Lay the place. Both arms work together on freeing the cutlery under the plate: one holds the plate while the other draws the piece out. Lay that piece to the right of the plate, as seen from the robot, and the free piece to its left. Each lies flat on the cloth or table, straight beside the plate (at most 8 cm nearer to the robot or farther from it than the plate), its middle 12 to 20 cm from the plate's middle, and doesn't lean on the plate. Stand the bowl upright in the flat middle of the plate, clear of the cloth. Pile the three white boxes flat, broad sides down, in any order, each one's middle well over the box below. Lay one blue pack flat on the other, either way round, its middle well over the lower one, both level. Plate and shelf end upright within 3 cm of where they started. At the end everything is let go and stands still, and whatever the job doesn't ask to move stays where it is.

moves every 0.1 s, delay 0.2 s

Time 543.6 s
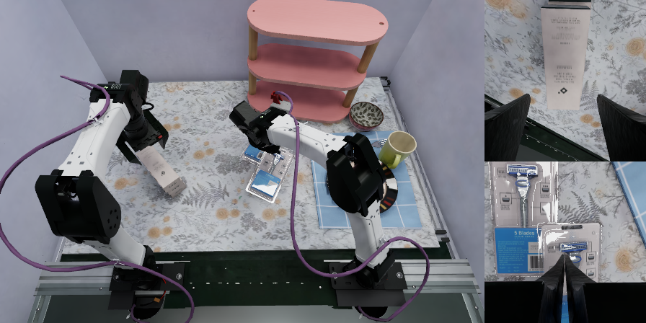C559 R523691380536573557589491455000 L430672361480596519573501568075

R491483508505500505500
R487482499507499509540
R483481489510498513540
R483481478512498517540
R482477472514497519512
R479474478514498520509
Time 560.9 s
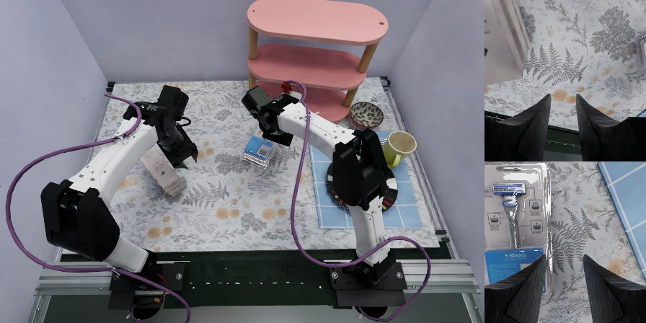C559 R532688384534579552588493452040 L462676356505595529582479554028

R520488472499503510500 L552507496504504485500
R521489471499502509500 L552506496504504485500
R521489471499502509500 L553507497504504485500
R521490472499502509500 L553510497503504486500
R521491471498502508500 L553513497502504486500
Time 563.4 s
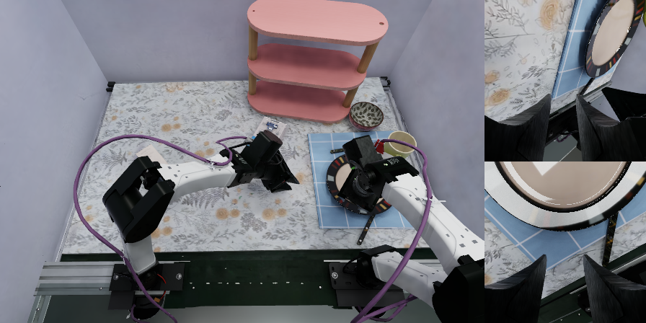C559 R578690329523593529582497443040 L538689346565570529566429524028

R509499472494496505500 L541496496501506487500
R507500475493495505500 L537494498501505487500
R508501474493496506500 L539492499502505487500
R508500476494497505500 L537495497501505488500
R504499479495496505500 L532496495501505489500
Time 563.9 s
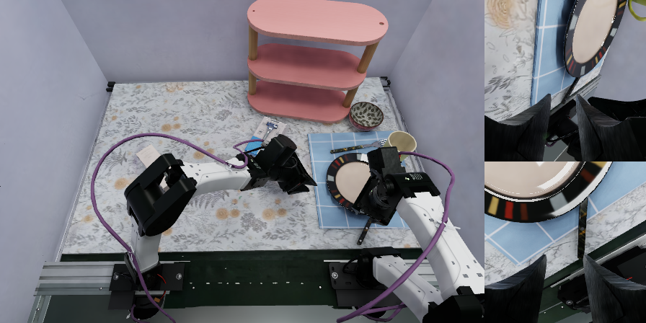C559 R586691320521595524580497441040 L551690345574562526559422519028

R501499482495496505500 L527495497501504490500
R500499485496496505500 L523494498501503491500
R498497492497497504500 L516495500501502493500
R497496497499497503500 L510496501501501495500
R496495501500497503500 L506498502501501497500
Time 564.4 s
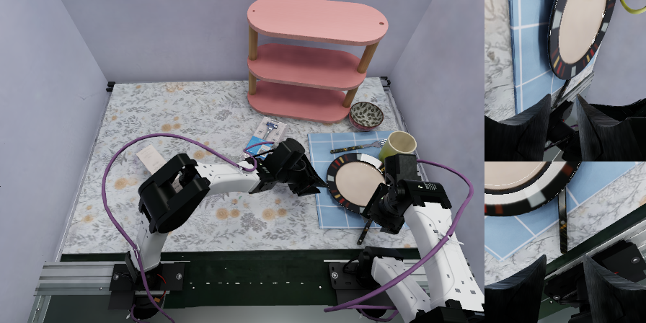C559 R589691315519596522581497441040 L557691344578558524555419518028

R497494504501498502500 L503501503501500498500
R496494504 L503501503
R496494504 L503501503
R496494504 L504501502
R497494503 L504501502
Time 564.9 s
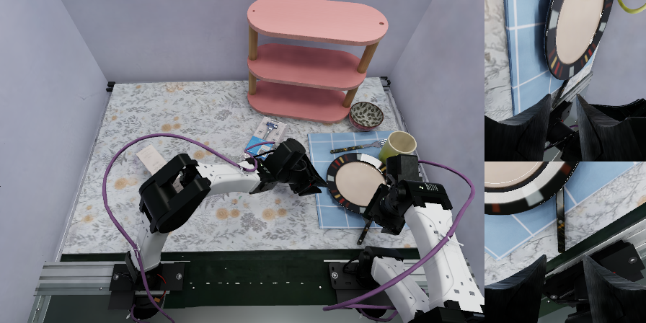C559 R589691315519596521582496442040 L557691344578558524555418518028

R497494504 L504501501
R497494504 L504501501
R497494504 L504501501
R497494504 L504501501
R497494504 L504501501
R496494504 L504501501
R496494504 L503502501
R497494504 L502503501
R498494503 L501503500
R498494504 L501503500
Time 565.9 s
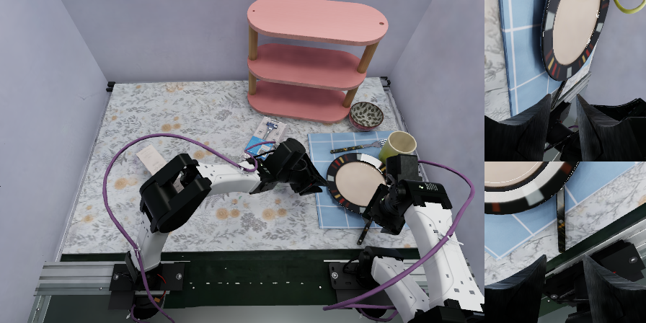C559 R589691315519596522582497442040 L558690344579556525554417517028

R498493504 L501503500
R498494504 L501503500
R498494504 L501503500
R497504503 L503514500
R496514502504500501500 L506524500
R496525501503500501500 L509532500
R496533498503500501500 L511535501
R498532502502500502500 L515527502500500498500
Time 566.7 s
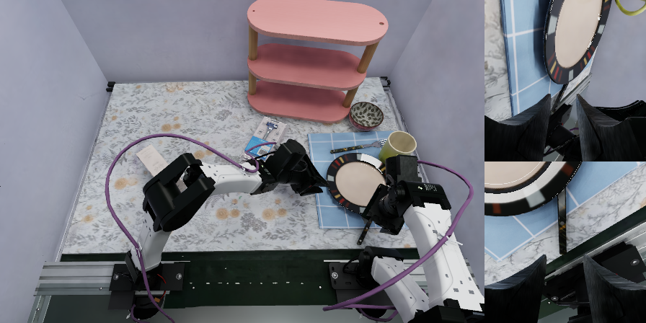C559 R589695314519596522582497443040 L559696345579557524554418517028

R500529506502501502500 L519516503502500497500
R501524508502501502500 L521505505503500495500
R500515509 L518495505503500495500
R500511507 L515498504502499497500
R500508506 L514500504501499499500
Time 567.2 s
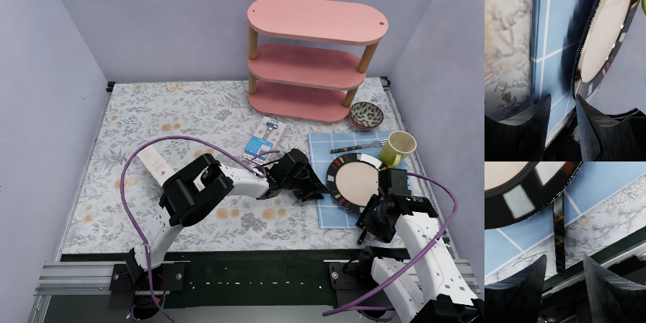C559 R589706313518596521581497442040 L564705345579556523554417517027

R500508504 L515501504500499500500
R500508503 L513503504
R499507502 L510505502499499502500
R499507502 L507507502499498503500
R498502501 L503505501499499503500
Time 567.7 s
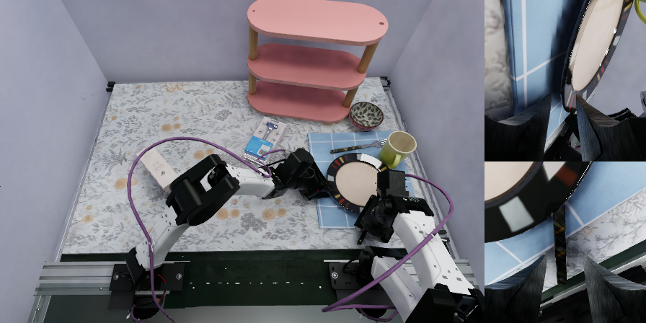C559 R589708315518596522581498442040 L568705347580555524552416516027

R498499501 L498504501
R498499501 L496504500
R498499501 L496504500
R498499501 L497504499
R498499501 L497504499
R498499501 L497504499
R498499501 L497504499
R499499501 L497504500
L497504500
L497503500
L497503499
L497503499
L497503499
L497503499
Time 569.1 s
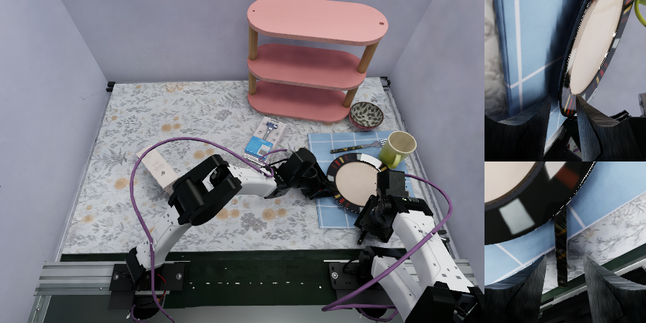C559 R589708315518596522582498442040 L569706347580555524552416517027

R500499501500499500460 L497503500499500502474
R500499501500499499460 L497503500499500502474
R501499501500500499472 L499501500500500501484
R501498501501500499489 L498503498500500502493
R502498501501500499489 L498503498500500502493
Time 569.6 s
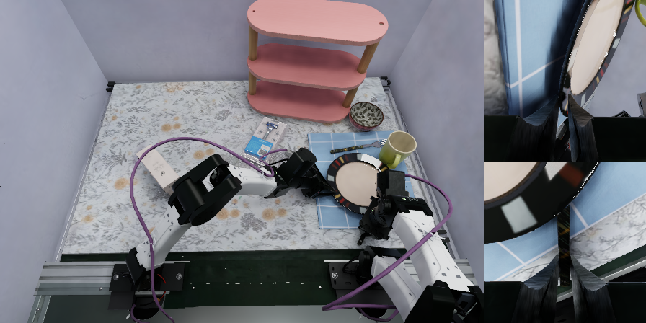C559 R588709315516596522582499443011 L569706347580555524553417517009

R501498501501500499489 L497503500500500502493
R504498500 L497503500
R507497498501499500490 L497503500
R516497494 L497503499
R524496490 L497503500
R536493492501498497490 L497504500
R543491495501495495490 L497504500
R532491500501492496490 L497504499
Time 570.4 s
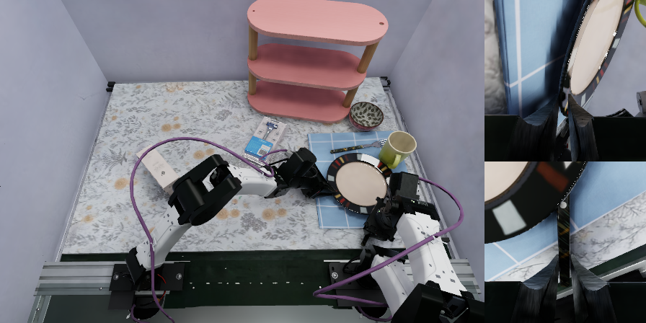C559 R594708313515596523580502440012 L569706347580555524552417518009

R533487509503485496490 L497504499
R537485516505480495490 L497504499
R532487515505483495490 L497504500
R536486519505481494490 L497504500
R537486520505478495490 L497504500
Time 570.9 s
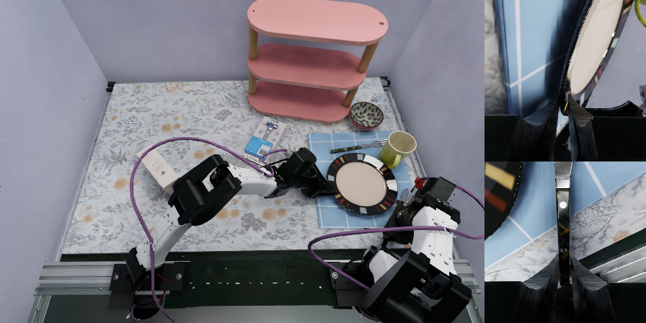C559 R606706311513597522583502445012 L569706347580555524552417518009

R540487527504476496490 L497504500
R541489530505476495490 L497504499
R529491528505479495490 L497504499
R520497527505481496490 L497504499
R514500525504483496490 L497504500
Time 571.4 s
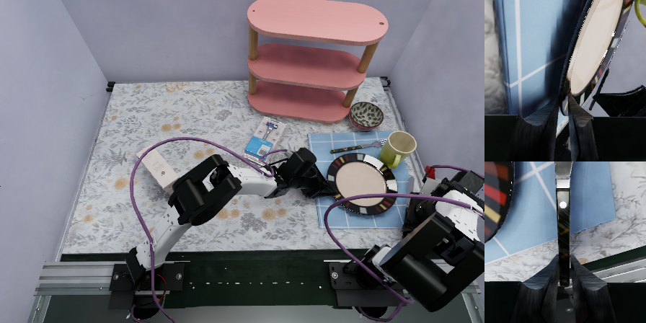C559 R618703318508596525594502466012 L569706347580555524552417518009

R511503524504486497490 L497504500
R507504520504489497490 L497504500
R504504516504492497490 L497504499
R503504512504494498490 L497504499
R500506509503496499490 L498504499
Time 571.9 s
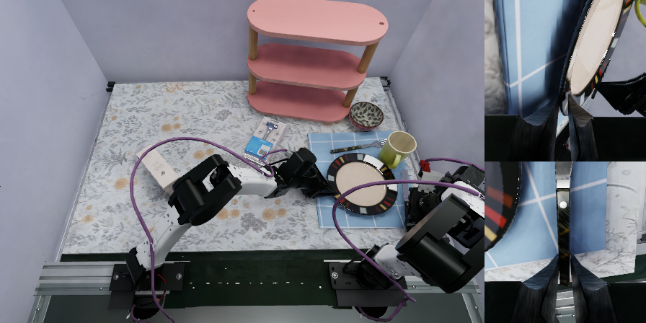C559 R621706322505596527598501478012 L569706347580555524552417518009

R498508506502496500490 L497504499
R497505502501498500490 L497503499
R496503498499500500490 L497504500
R495502497 L497504500
R495502497 L497504499
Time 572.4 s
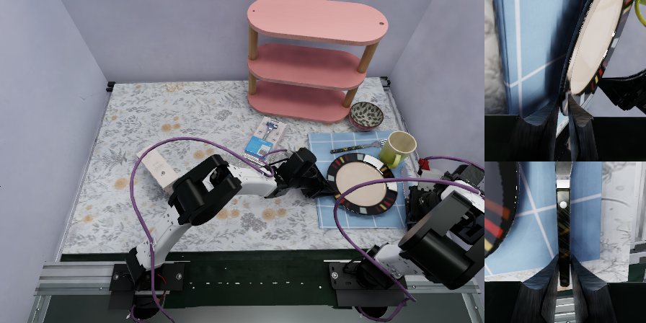C559 R622707323506596528598500480012 L569706347580555524552417518009

R495502497 L497504499
R495502497 L497503499
R495502497 L497503500
R495502497 L497504500
R495502498 L497504499
R497501499 L498503499
L498503499
L497504499
L497504499
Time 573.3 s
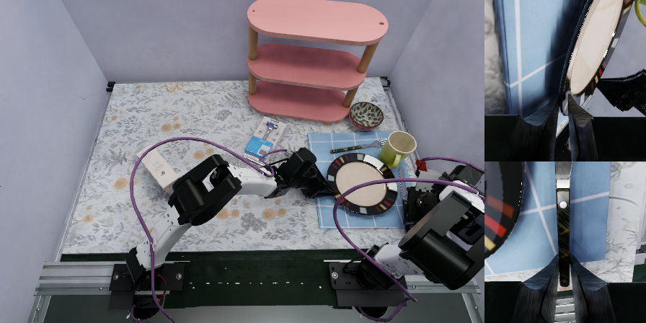C559 R621708323505596527598501481011 L569706347580555524552417517009

L497503500
L497504499
L497503499
L498503499
L497504500
R501499500501499500519 L497503500500500502519
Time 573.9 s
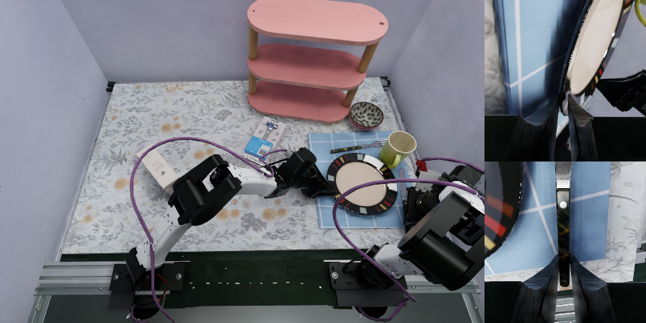C559 R621708323505596527598500480011 L569706347580555524552417517009

R500499500501499500519 L497503500500500502519
R500499500501499500517 L498503499500500502517
L499502499
L499502499
L498502499
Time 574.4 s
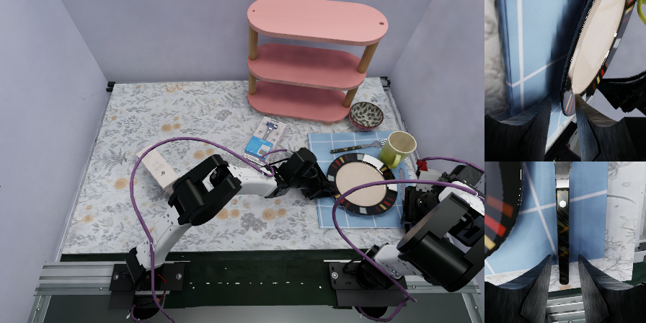C559 R621707323506596528598500480029 L569706347579556524553417517026

L498502499
R500493500 L492498498
R500484500 L486495496
R499473501 L477488494499500502500
R501462503 L471483492498501503500
R504453513 L472467493
R502450518501500500500 L475453496
R501451529 L471439498500500496500
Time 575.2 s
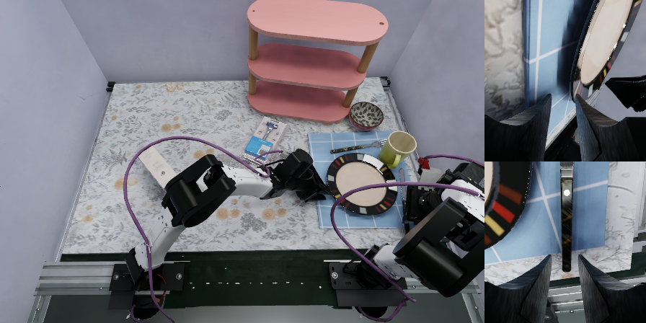C559 R621700323506596528598500480029 L562705344576562522559421518026

R501453537497501502500 L467430499501501493500
R502462539496503503500 L460441499501501492500
R503469537496504503500 L457457499501501493500
R503475532497505502500 L458473498500502494500
R504475533498505501500 L459483496499503494500
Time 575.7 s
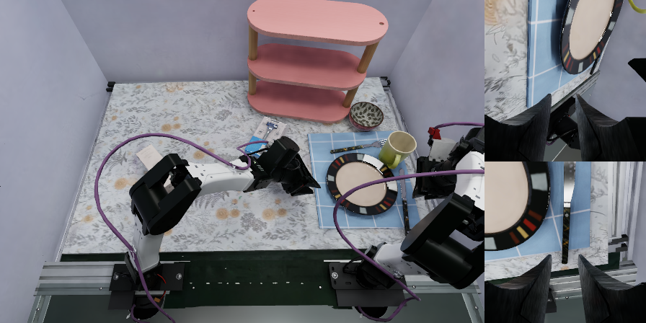C559 R622683337505596529599500484029 L547688343575562524559421519026

R505475537499504501500 L459483496500503493500
R505476538499504500500 L461480497501503492500
R505477539499504500500 L461477498502503491500
R505477539499504500500 L463477498502504491500
R505477538499503500500 L462480497502504491500
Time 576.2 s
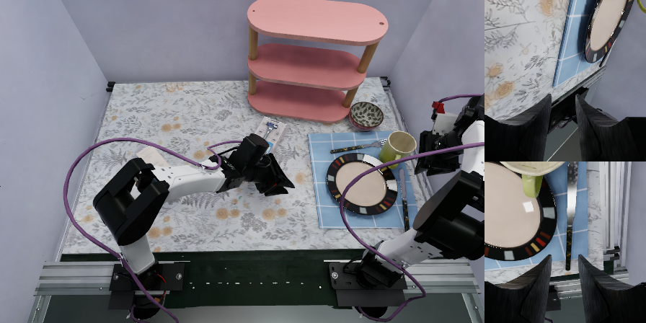C559 R623675351504596529598501483029 L529688343573564523560423521026

R505478539500503501500 L461483496502504492500
R503480539500503501500 L461484495502504492500
R502482538500503501500 L462484494502504492500
R499486541501503502500 L479483497503504492500
R497490542502503503500 L495483498503504492500
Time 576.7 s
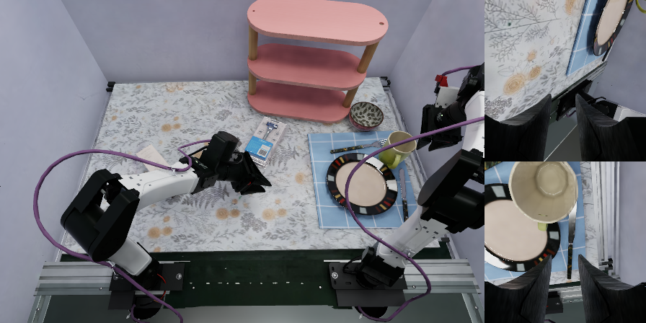C559 R626667368504595532598502482029 L511686343574563524559422522026

R497492543503503504500 L508483500504504492500
R495496545505502505500 L509485500503504492500
R493499547507502506500 L509485501503503492500
R491502549509502507500 L509485501503503492500
R491501537507501506500 L509485501503503492500
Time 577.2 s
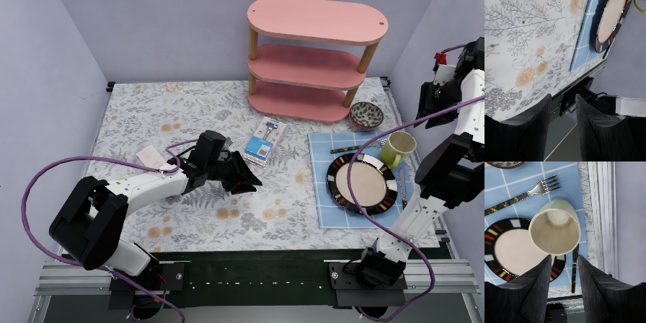C559 R626664384503593536598505481029 L508685343575562524558422521026

R492503539509501505500 L509485501503503492500
R493505542511502504500 L509485501503503492500
R495506552515502503500 L509485501503503492500
R497505548514501502500 L509485501503503492500
R496512547513501503500 L508486502503502493500
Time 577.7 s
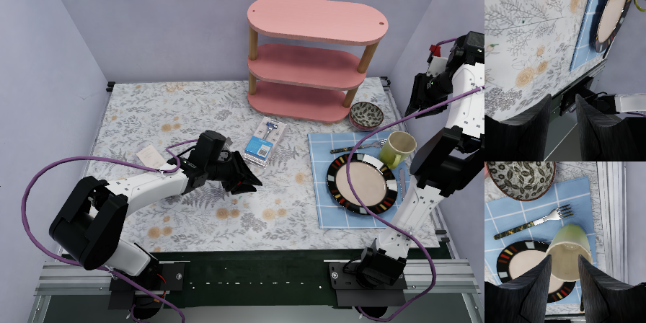C559 R624668395498591542597511480029 L509685343575562523558421521026

R495518545512501504500 L507488502503501494500
R494524545512502504500 L504491502502500496500
R494523537509501504500 L503494502501500497500
R494529531507501504500 L502495502
R496527527507501503500 L502495501
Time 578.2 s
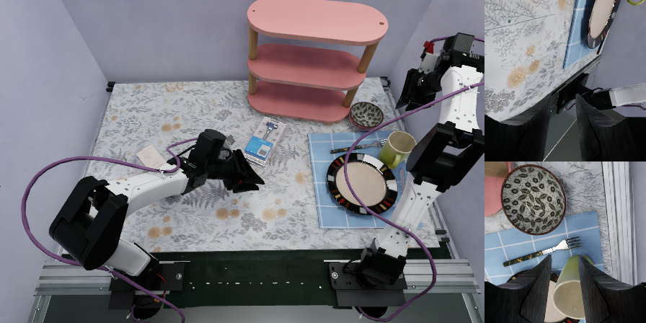C559 R623674407496586550597516481029 L510683343578558523555418518026

R497526524507501502500 L502496502
R497522523507501501500 L502496502
R497515523508500501500 L502496502
R497511522508500501500 L502496502
R497509519507500501500 L502496502
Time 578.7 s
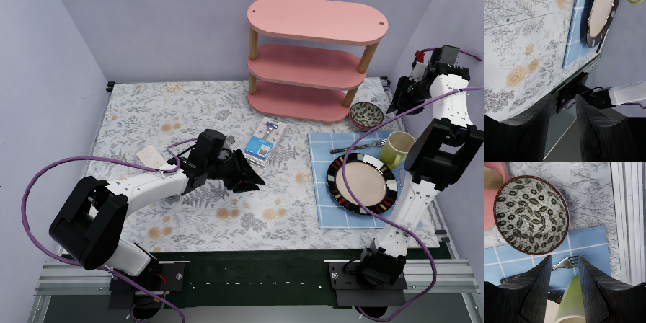C559 R622684411495585552596518480029 L510683342579557522555418517026

R499503515505500500500 L502496502
R501499512504500500500 L501497501
R502496510504501499500 L500498501
R504493509504501499500
R505493508504501499500
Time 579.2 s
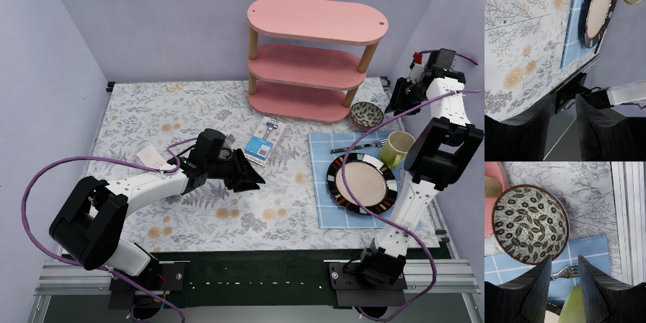C559 R622686412495584554596519480029 L511682343579556523554417517026

R504493508504501499500
R504493509504501499500
R503494509504501499500
R504493509504501499500
R504494509504501499500
R504493509504501499500
R504493509504501499500
R504494509504501499500
R504493509504501499500
R504494509504501499500
R504493509504501499500
R504494509504501499500
R504494509504501499500
R503508513503501499515
R502522518503501499515
R502525519503501499511
R500535520
R498537519
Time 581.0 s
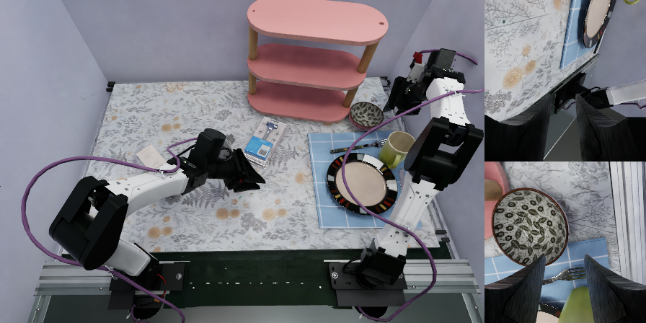C559 R623688414495583556596519481043 L511682343579556523553417517027

R497534519
R498525518503501499500
R500521516503502498500
R502517516503502498500
R502518514502502498500
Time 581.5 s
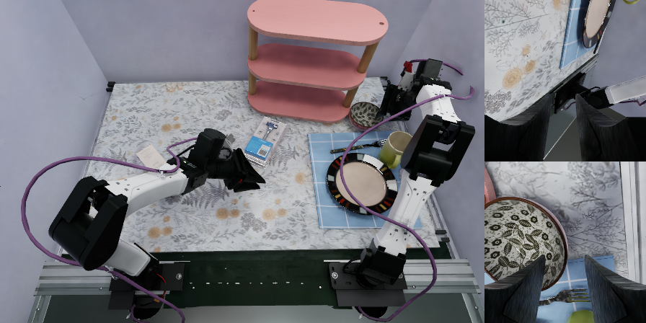C559 R621698417494584555596519481043 L511682343580556523553417517027

R502519513
R501516511
R503505509502502499500
R506496508503501499500
R505495508504501499500
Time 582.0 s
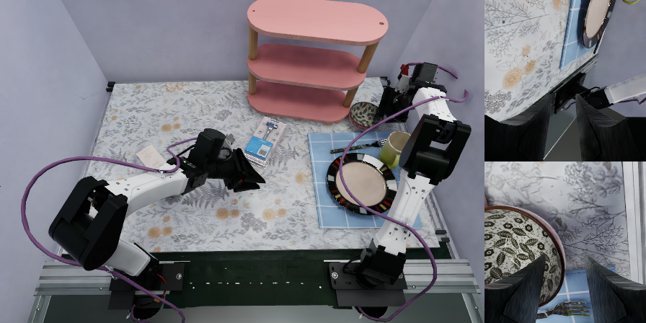C559 R622703418495584554596519481043 L511682343580556523553417517027

R505495508504501499500
R504495509504501499500
R504495509504501499500
R504495509504501499500
R504495509503501499500
R504495509503501499500
R504495509503501499500
R504495508503501499500
R504495509504501499500
R504496508503501499500
R503496508503501499500
R503497507
R503497507
